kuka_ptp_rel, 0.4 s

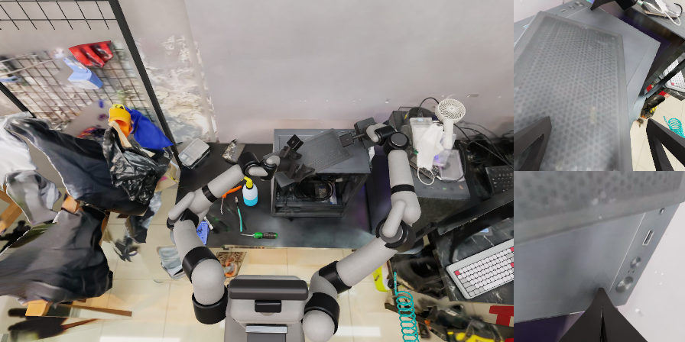R joints 41 144 60 -70 38 -22 -65, 603 -364 467, 44 8 -89, 84 32 44, 0. L joints -53 23 -39 -110 81 50 5, 472 -143 481, 30 -83 -46, -85 -46 26, 85. Camera -107 11 1437, 50 2 -87, 2 -100 -2

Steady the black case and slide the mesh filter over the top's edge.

R: PTP_REL {A1 -1.04, A2 0.24, A3 -1.67, A4 -0.82, A5 0.79, A6 -0.06, A7 0.86}
L: PTP_REL {A1 0.87, A2 8.28, A3 1.33, A4 -5.60, A5 2.25, A6 -0.98, A7 -2.35}
L: GRIP(84.9)
